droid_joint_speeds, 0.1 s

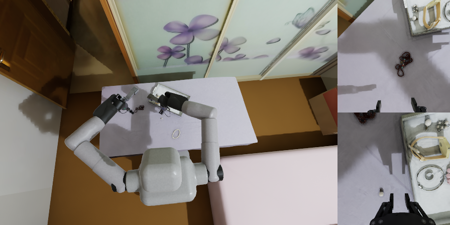R joints 92 8 -120 -66 120 59 -15, 474 -9 54, 5 4 -100, 72 -70 1, 24. L joints -102 46 119 -87 -90 63 -3, 493 261 116, 15 2 -99, -65 -75 -11, 69. Camera 44 -22 1285, 32 -2 -95, -9 -100 -1

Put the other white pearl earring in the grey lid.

[0.17, -0.18, -0.34, -0.03, 0.00, -0.10, 0.35, 0.65, 0.00, 0.00, 0.00, 0.00, 0.00, 0.00, 0.00, 0.00]
